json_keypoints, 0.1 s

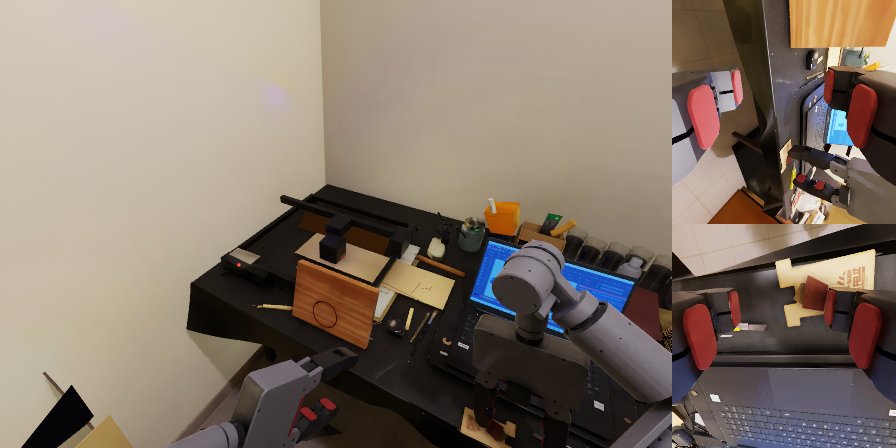R 454 -383 35, -12 -15 -98, 62 76 -20, 106. L 529 1 101, 61 -55 -57, 43 -38 82, 106. Base. Camera 130 1 802, 83 0 -56, 0 -100 -1
{"right": {"points": [468.8, -365.1, 152.5, 415.1, -431.2, 47.1, 492.7, -335.2, 22.5]}, "left": {"points": [456.3, 67.1, 169.8, 556.2, -22.8, 152.5, 502.4, 25.5, 49.3]}, "base": [0.0, 0.0, 0.000]}

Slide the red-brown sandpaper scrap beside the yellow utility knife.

{"right": {"points": [467.2, -361.1, 152.3, 415.5, -428.6, 46.8, 490.8, -330.6, 22.4]}, "left": {"points": [456.3, 66.9, 169.9, 556.2, -23.0, 152.5, 502.5, 25.5, 49.4]}}
